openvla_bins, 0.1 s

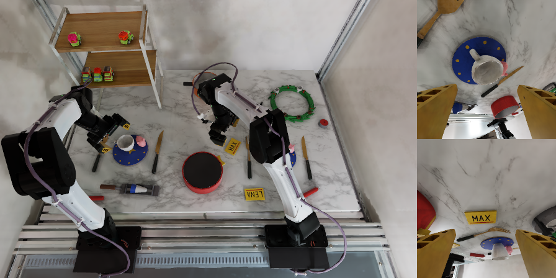R 78 -21 922, 25 58 77, 50 -76 41, 89. L -339 -5 872, 29 36 89, 63 -77 10, 88. Camera 850, 1 -50 -86

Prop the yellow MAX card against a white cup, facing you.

128 128 128 128 128 128 247 128 128 128 128 128 128 245
